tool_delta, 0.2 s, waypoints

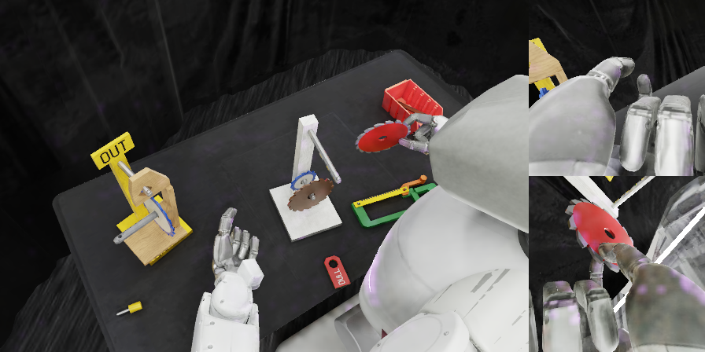R 316 726 602, -99 6 -11, 12 7 -99, 2, tips -37 -90 191, -38 -97 191, -24 -78 98, -3 -82 92, 18 -87 80. L -64 791 444, 14 -49 86, 19 87 46, 14, tips -42 81 194, -41 101 193, -25 75 101, -5 78 96, 15 81 86. Camera 960, 1 83 56, 100 -1 0

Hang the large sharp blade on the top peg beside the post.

R500500500500500500498t500501501 L481489488503475475502t500500500i500500500r500500500
